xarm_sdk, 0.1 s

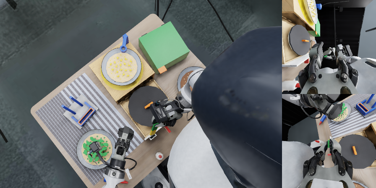R 190 45 197, 2 83 -56, 92 -23 -31, 6. L 249 145 218, 57 -82 0, 0 0 100, 35. Camera 176 135 1134, 15 -13 -98, -65 -76 0
right.set_servo_cartesian([190.2, 44.5, 197.2, -150.7, -50.0, 52.6])
right.set_gripper_position(46)
left.set_servo_cartesian([249.2, 145.4, 217.7, 90.0, 0.3, 35.0])
left.set_gripper_position(247)

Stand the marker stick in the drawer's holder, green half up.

right.set_servo_cartesian([176.4, 54.8, 198.8, -162.5, -48.7, 67.1])
right.set_gripper_position(0)
left.set_servo_cartesian([249.6, 146.1, 217.4, 90.1, 0.3, 35.1])
left.set_gripper_position(252)
